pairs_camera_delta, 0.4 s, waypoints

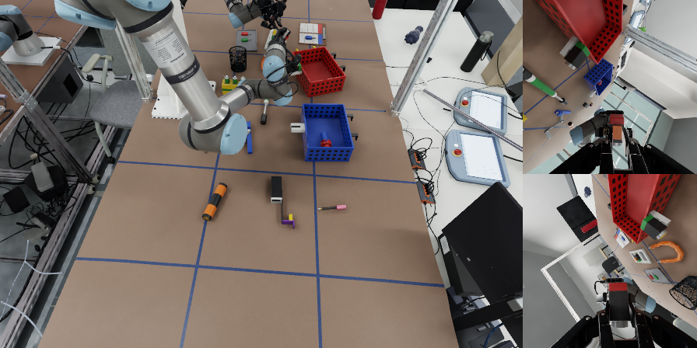R 74 -583 1297, 10 -71 69, -59 52 62, 35. L 72 -643 1347, 33 86 -39, 59 -51 -62, 21. Camera 1014, 1 -58 -82

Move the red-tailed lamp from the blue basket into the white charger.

R: position x=+0 y=+1 z=+0 rotation rx=-0.2 ry=+0.1 rz=+0.0 grip=-35 | L: position x=+20 y=+49 z=-23 rotation rx=+0.7 ry=+0.3 rz=-0.3 grip=+33
